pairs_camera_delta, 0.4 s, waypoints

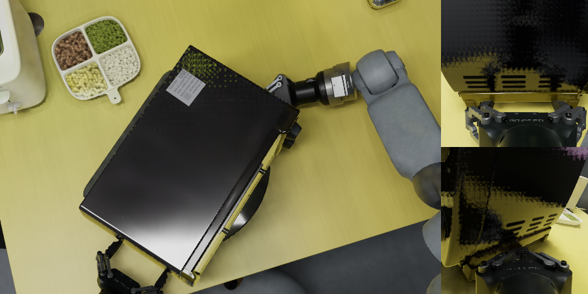R 35 -86 1185, -94 17 30, -20 -98 -8, 0. L -142 202 1117, 44 -58 68, 85 52 -11, 101. Camera 1146, 0 -21 -98

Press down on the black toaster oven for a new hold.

R: position x=-2 y=-5 z=+2 rotation rx=-0.1 ry=+0.1 rz=+0.5 | L: position x=+1 y=+3 z=+3 rotation rx=-0.1 ry=+0.4 rz=+0.0
